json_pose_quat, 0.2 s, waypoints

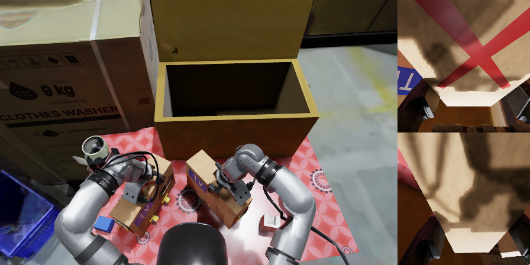R 299 -57 163, 18 20 -96, -67 74 3, 72. L 326 154 158, 33 -17 -93, 46 89 0, 72. Camera 3 0 899, 55 1 -83, 0 -100 0
{"right": {"position": [0.299, -0.057, 0.163], "rotation": [0.120, -0.352, 0.926, 0.063], "gripper": 0.072}, "left": {"position": [0.326, 0.154, 0.158], "rotation": [0.184, 0.235, 0.953, -0.044], "gripper": 0.072}}

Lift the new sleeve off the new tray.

{"right": {"position": [0.300, -0.055, 0.164], "rotation": [0.114, -0.443, 0.887, 0.063], "gripper": 0.031}, "left": {"position": [0.327, 0.154, 0.158], "rotation": [0.184, 0.235, 0.953, -0.043], "gripper": 0.031}}
